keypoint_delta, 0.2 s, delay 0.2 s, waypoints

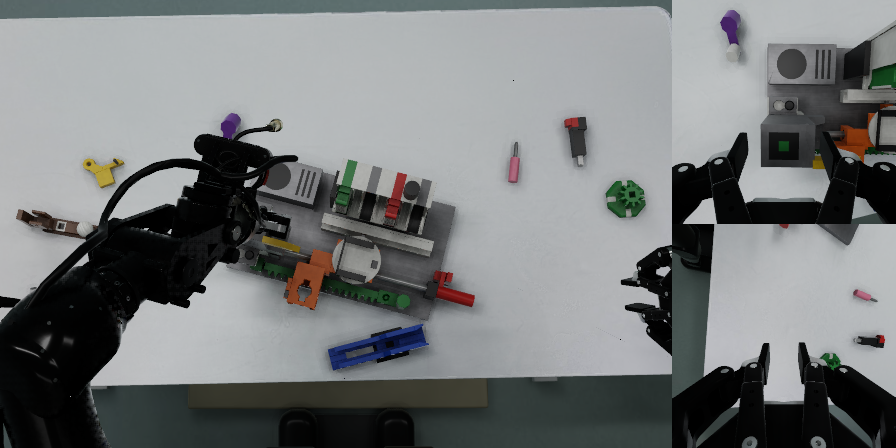R 389 1059 130, -26 94 21, -16 -26 95, 31. L -123 1090 245, 6 97 25, 97 1 -25, 67. Camera 1243, 0 98 21, 100 0 0

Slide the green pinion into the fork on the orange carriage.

R513517503478502495496481545 L455488485505500497496501500
